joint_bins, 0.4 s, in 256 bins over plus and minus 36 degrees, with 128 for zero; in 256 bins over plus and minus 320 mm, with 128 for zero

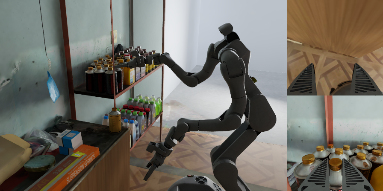R joints -32 -16 17 -110 8 -53 15, 772 -409 199, 98 -2 -22, -2 -100 0, 40. L joints 67 -1 1 -103 0 55 0, 447 216 -323, 51 -2 -86, -1 -100 2, 119. Base. Camera 282 1613 706, 12 -93 -34, -99 -13 0

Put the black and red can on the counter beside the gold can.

132 127 129 121 128 116 128 0 128 128 128 128 128 128 128 252 128 128 128
